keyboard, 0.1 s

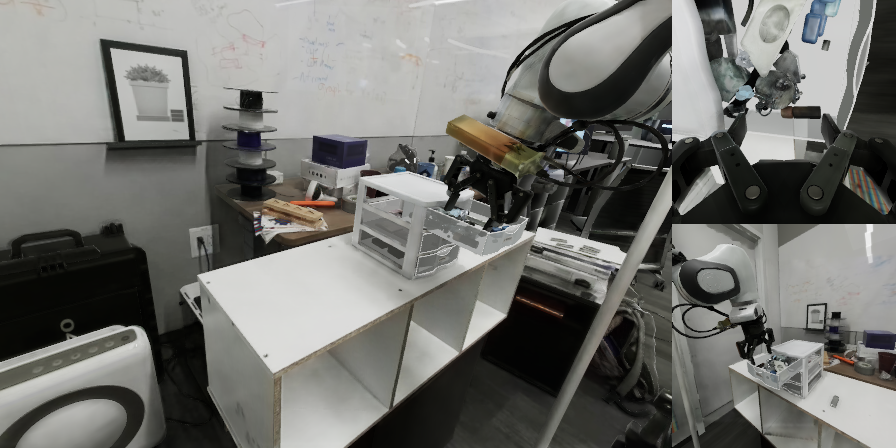R 253 204 555, -20 97 16, 57 25 -79, 79. Camera 359, 3 38 92, 100 -8 0

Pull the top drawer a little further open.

> d1 f2 s1 k2 l1 x1
